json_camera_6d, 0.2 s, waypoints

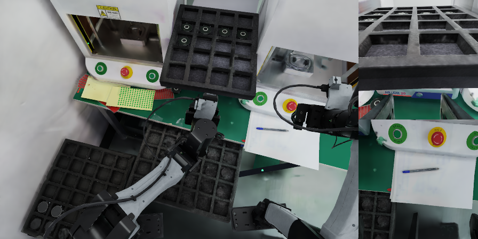R 376 -1 591, 8 -7 99, 99 15 -7, 98. L 85 -65 689, 19 -82 54, 98 18 -8, 43. Camera 864, -2 -39 -92
{"right": {"position": [0.376, -0.001, 0.591], "rotation": [0.147, -0.986, -0.077, 0.986, 0.152, -0.068], "gripper": 0.098}, "left": {"position": [0.085, -0.065, 0.689], "rotation": [0.033, -0.544, -0.839, 0.981, 0.179, -0.077], "gripper": 0.043}}

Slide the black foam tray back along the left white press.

{"right": {"position": [0.376, -0.002, 0.591], "rotation": [0.148, -0.986, -0.078, 0.986, 0.154, -0.068], "gripper": 0.098}, "left": {"position": [0.083, -0.069, 0.681], "rotation": [0.019, -0.520, -0.854, 0.981, 0.175, -0.085], "gripper": 0.043}}
